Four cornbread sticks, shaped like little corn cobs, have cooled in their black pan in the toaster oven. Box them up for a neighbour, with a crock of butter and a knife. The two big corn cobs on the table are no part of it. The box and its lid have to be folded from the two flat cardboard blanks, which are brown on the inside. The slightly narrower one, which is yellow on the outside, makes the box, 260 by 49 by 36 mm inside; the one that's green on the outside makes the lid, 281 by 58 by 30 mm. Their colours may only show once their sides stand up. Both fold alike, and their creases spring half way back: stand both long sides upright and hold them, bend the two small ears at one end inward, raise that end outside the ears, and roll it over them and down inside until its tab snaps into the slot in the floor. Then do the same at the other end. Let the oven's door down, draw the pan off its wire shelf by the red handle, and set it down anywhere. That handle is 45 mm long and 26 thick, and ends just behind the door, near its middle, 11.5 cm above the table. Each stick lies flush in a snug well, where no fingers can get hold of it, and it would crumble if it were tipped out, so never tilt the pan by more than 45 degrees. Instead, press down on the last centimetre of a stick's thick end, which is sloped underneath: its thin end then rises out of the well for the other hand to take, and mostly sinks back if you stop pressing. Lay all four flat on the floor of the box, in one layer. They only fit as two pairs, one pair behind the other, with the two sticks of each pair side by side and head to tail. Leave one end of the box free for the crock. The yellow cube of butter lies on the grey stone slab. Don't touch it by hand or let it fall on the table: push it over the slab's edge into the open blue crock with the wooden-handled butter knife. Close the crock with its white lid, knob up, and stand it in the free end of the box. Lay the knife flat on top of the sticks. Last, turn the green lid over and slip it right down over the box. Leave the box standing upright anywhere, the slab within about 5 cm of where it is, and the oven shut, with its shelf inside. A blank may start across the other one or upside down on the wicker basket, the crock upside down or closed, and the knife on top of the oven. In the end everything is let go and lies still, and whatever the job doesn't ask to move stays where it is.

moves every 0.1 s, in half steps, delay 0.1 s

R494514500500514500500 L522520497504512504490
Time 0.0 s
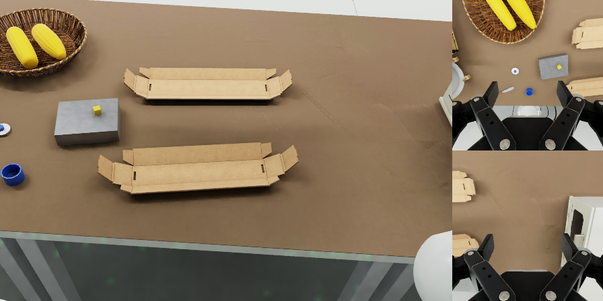C548 R595587456499600503600501501088e594544338 L400596454500600495600500496087e399544340

R490530501500528500500 L544540493508524508490
R488534501500530500500 L550544491511528509490
R484540501500534500500 L559552483513534513500
R480542501502538500500 L561552476517538515500
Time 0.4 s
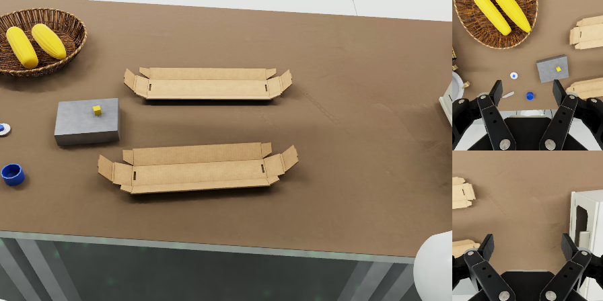C548 R594590456499600502599501490088e594544338 L406601455498600498599502488077e400544338

R482534499502534500500 L549542475515534513500
R482536497502538500500 L548546471517536515489
R482538495502540500500 L550548471517538515489
R484532495502536500500 L543542474515534513490
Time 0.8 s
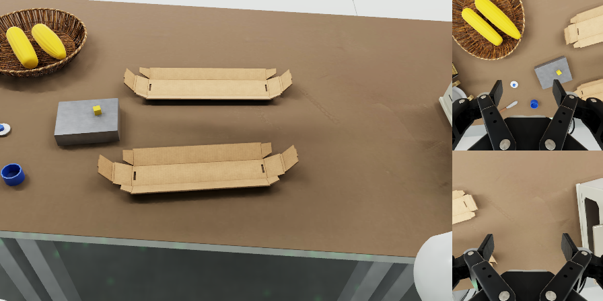C548 R592597456500600501596501472088e593544338 L416609454493600505596508472071e402543333

R482534493502538500500 L549546473515536515500
R482536493502540500500 L551550475517538515500
R482530493502536500500 L543542480517534513500
R481532491502538500500 L549546477517536513489
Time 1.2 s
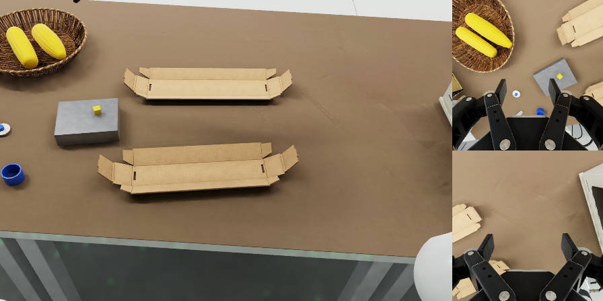C548 R590603457500600501589500455088e593544338 L424617453489599513589516457066e403542328

R479534491502540500500 L553548477517538515489
R483530491502536502500 L545540479515534513489
R481534491502538502500 L551544477515536513500
R481536491502540502500 L553546479517538515500
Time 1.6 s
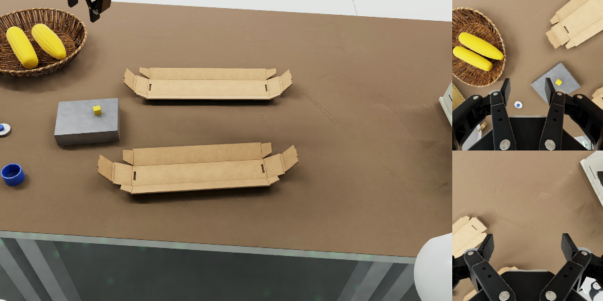C548 R588608457501600500580500439088e592544338 L433625451486597521580523444055e405541325

R481530491504536502500 L543538482515534513500
R477532491502538502500 L549544479517536513490
R475536491502540502500 L553546481517538513490
R477530491502536502500 L545538483515534513490
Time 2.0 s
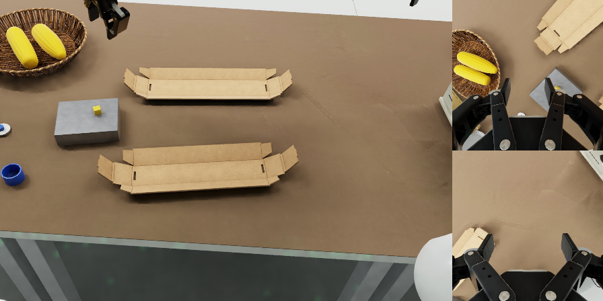C548 R587614457501600500567499426088e592544338 L441632450485594530568532434050e406541324

R477534491502538502500 L551542481515536513500
R478536493502540502500 L557544483517538513500
R480530493502536504500 L551540487515532511500
R478534495502538504500 L557548487515534511489
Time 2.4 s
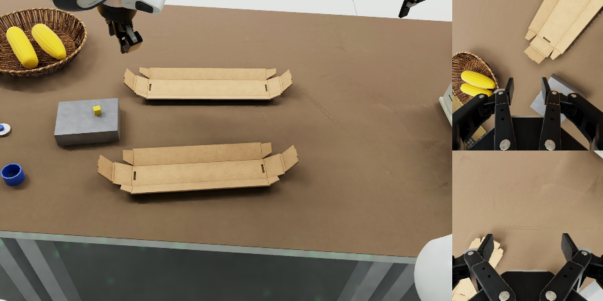C548 R585620457502600500552499415088e592544338 L449639448486591539553541425045e407542324

R476538495502542504500 L563552488515534511489
R478534495502536504500 L558548493513530509490
R476538497502538504500 L564554490513532509500
R476540497500540504500 L570556492515534509500
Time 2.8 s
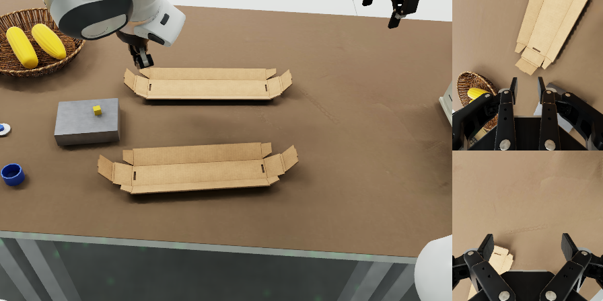C548 R583625456502600500536500407088e591544338 L457646446487587547537548421034e408542326

R478534499500536504500 L562548492512530507500
R476538499500538504500 L566554490512530507491
R474540501500540504500 L566552492512532507491
R476538501502536504500 L562548494512528507492
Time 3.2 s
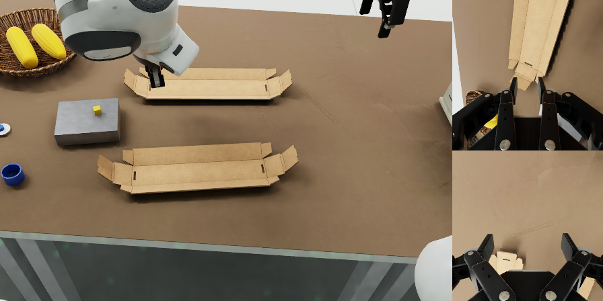C548 R581631456502600500519499402088e591544338 L466654445491583555520555419030e409543331

R478534503502532504500 L554550493508522504500
R480526501500526504500 L542546498506516502500
R482520501500522504500 L534540502504512500500
R482516503500520504500 L530534506504510500500
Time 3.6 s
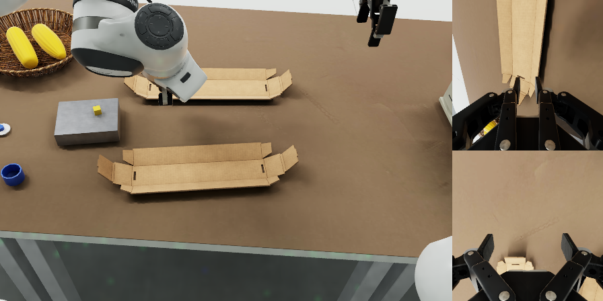C548 R580636456502600500504500400088e591545339 L471661443494581559508559420025e411544336

R484514503502516504500 L529526510504508498500
R484512503502514504500 L529520510504506498500
R486512501500512504500 L527516510504506498500
R486510501500512504500 L525516509504504498500
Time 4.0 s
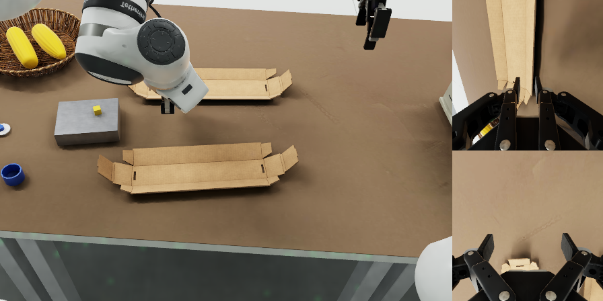C548 R579637456502600500497500400088e590545340 L473666443495580560505560420025e411546340

R486510503500510504500 L525516509504504498500
R486510503502510504500 L523514509
R486508503502508504500 L521508509
R486506503500506504500 L517502509
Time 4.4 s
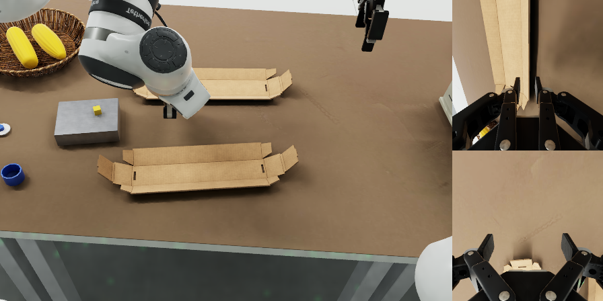C548 R579639456502600500493500400088e590545340 L475669442496580560503560420025e412546342

R488502501500504504500 L515498509
R488502503 L513496509
R488500503 L513496509
R488500503 L513496509
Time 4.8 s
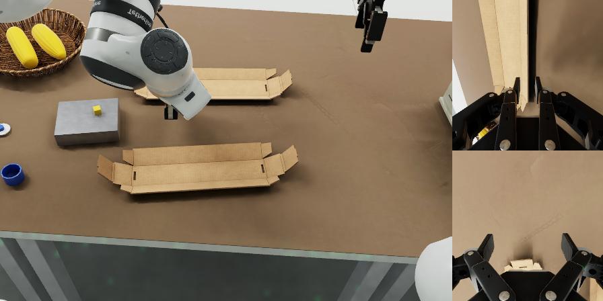C548 R578639456502600500493500400088e590545340 L475669443497580560503560420025e412547343

R488500503 L510498507
R488500503 L506500506
R488500503 L502502504
R492500502
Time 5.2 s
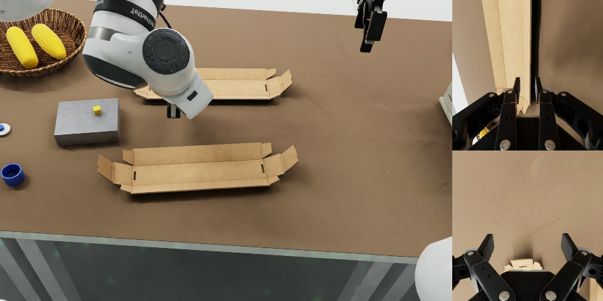C548 R578639456501600500492500400088e590545340 L477669443498579561503561421025e413547343

R494500502
hold
hold
hold
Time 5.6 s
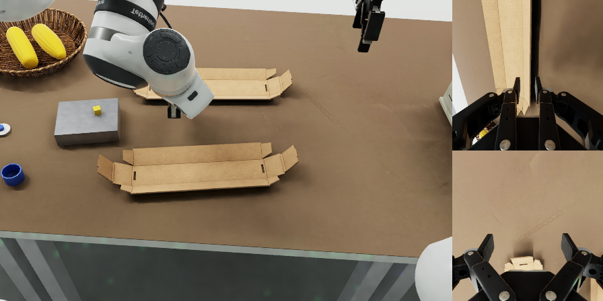C548 R577639456500600500492500400088e590545340 L477669443498579561503561421025e413547344

hold
L498508508
L499518516
L499528524
L502536528
L503528522
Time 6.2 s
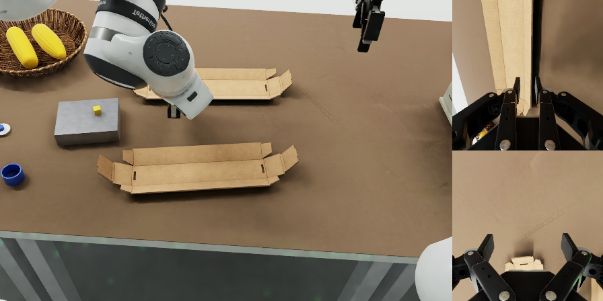C548 R577639456500600500491500400088e590545340 L477671445498579562503562421025e413548346

L505526522
L505520520
L503516518
L501510520
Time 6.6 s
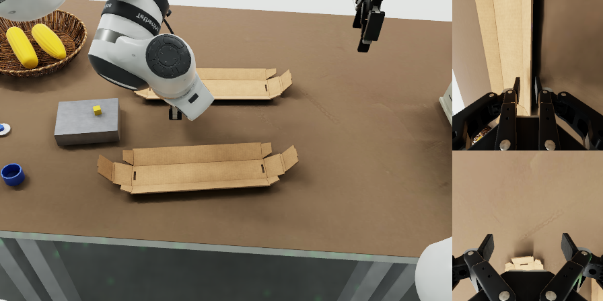C548 R577639456500600500491500400088e590545340 L477675448498579561503561421025e413550351

L501506520
L501502518
L501504512502502502491
L500508506500502502491
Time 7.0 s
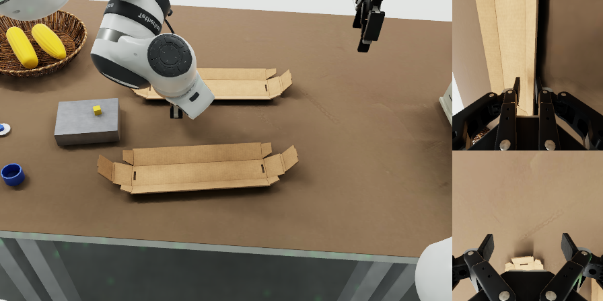C548 R577639456500600500491500400088e590545340 L477676451498579561504561421025e414552353

L498508502500502502482
L500508500500500500490
L498504500500500500483
L500504500500500500491
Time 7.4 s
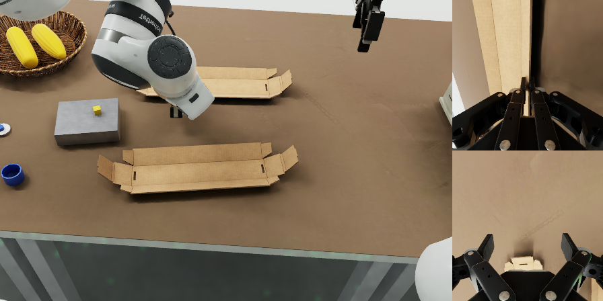C548 R577639456500600500491500400088e590545340 L477677451498579562503562421008e414552354

L498504498500500500492
L498508494498498500493
L495512490498498500495
L495512490498498502495
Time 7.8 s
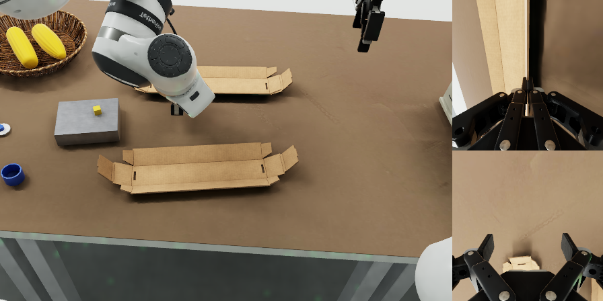C548 R577639456500600500491500400088e590545340 L478675452498578563503563422004e414552354

L495514488
L495514488
L495514488
L495514488
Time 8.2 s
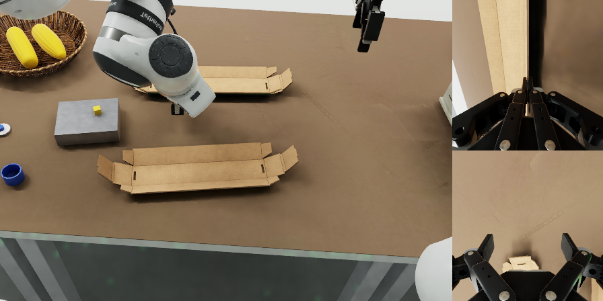C548 R577639456500600500491500400088e590545340 L478675452498578563503563422003e414552354

L495514488
L495514488
L495514488
L495514488
L495514488
L495514488
L495514488
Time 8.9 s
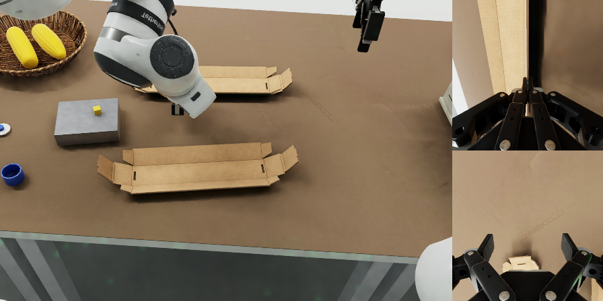C548 R577639456500600500491500400088e590545341 L478675452498578563503563422003e414552354

R475516491492500500500 L503488484492502500496
R451530483482500503500 L511462479488502501496
R429544476474500503500 L519436475484504501496
R416550473468500502500 L536432468478508501496
R414550475468502502500 L548430465474512499496
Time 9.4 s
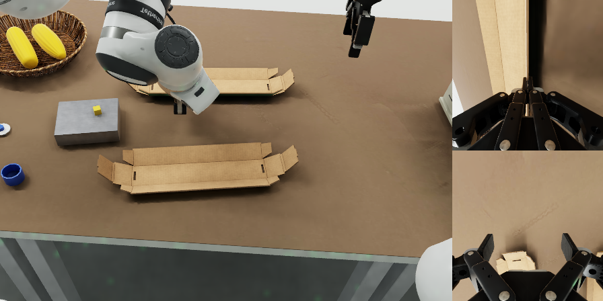C548 R570643454499600493492493401088e589547344 L480674450497582557504557418003e414551353

R414548475466502502500 L554436463472514500496
R417546477466502502500 L554442467472514502496
R421544477466502502500 L554448471472514502496
R427540480470502502500 L553452477474512501496
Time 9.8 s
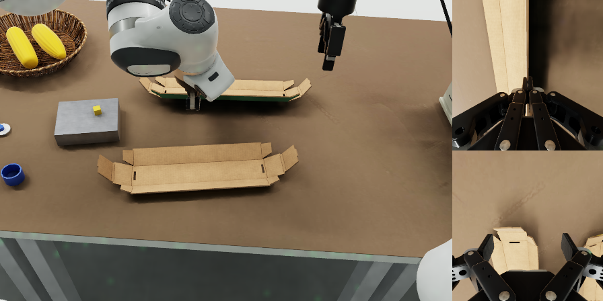C548 R558651449497597478493478403088e586551352 L488669443499590544500544410003e415550349

R443530485476502499500 L541458486480510501496
R455528489480502499500 L538462492482510499496
R465524490482502499500 L536468496482510499496
R471520490484502501500 L534472500482508497496
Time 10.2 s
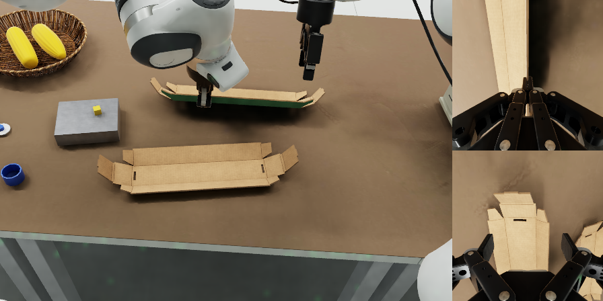C548 R549657447497594467493467406088e583557360 L494666438499594533496533406003e415550349

R475518491488502501500 L532472502486508497496
R479514491490502501500 L530474504488508497496
R481510491490502499500 L526474505490506497496
R483508489490502499500 L522472505490506499496
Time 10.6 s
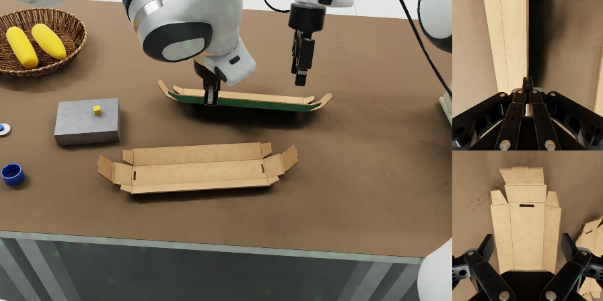C548 R545661446496593463493463407088e582560363 L497666436500596527494527404003e416551351

R483506491490502499500 L522472505490506499496
R483506491492502500500 L522472505490506497496
R485504491492502500500 L520472505492506496496
R492500492494502498500 L516474507494506496496
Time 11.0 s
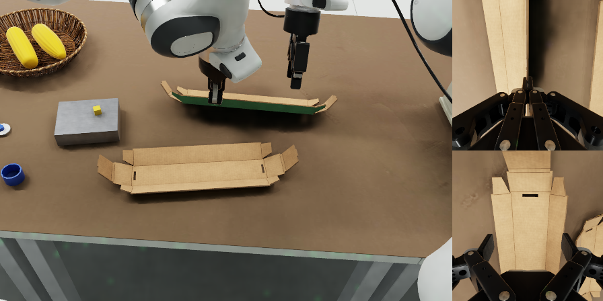C548 R543663446496592460493460409088e581562365 L500665435500597523493523403003e417552352

R496496492494502498500 L511474511496504496496
R498494494 L509474512
R498492494 L507474512
R498492494 L507474512
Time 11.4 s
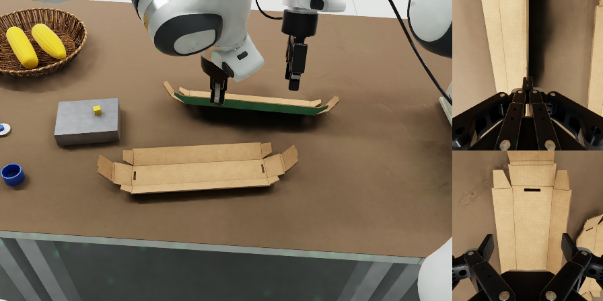C548 R542664445496591459493459409088e580563366 L501665435500598521493521403003e417552353

R498492494 L507474512
R498492492 L505476512
R500494494 L504480508
R500496496 L504480508
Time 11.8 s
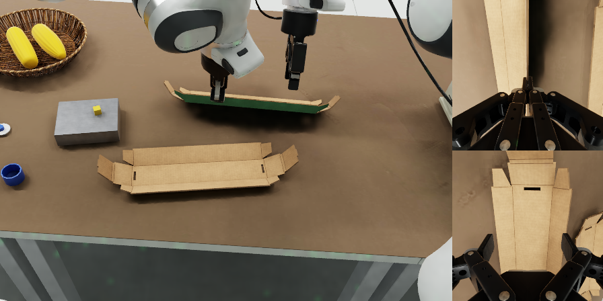C548 R542663445496591459493459409088e580563366 L501664435500598521492521402003e416552353

R502496496 L504482508
R502496496 L504482508
R502496496 L504482508
R502496496 L504482508
R502496496 L504482508
R500496496 L502484508
L502488504
